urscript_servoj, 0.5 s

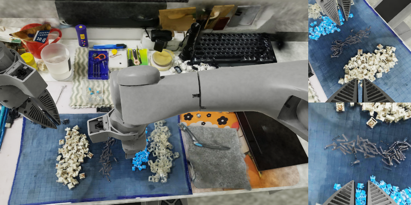R joints 2 -21 -102 -104 39 -74 43, 427 -11 43, -1 0 -100, 100 9 -1, 18. L joints -25 36 145 -65 -49 -31 -69, 493 183 121, -25 -35 -90, -82 58 0, 8. Camera 179 27 764, 48 -16 -86, -12 -99 12
servoj([0.0380, -0.3647, -1.7719, -1.8178, 0.6864, -1.2954, 0.7544]) # right
rq_move(216) # right
servoj([-0.4277, 0.6230, 2.5347, -1.1415, -0.8636, -0.5487, -1.1992]) # left
rq_move(239) # left

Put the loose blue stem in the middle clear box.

servoj([0.0144, -0.3625, -1.7778, -1.8069, 0.6777, -1.2856, 0.7337]) # right
rq_move(218) # right
rq_move(240) # left
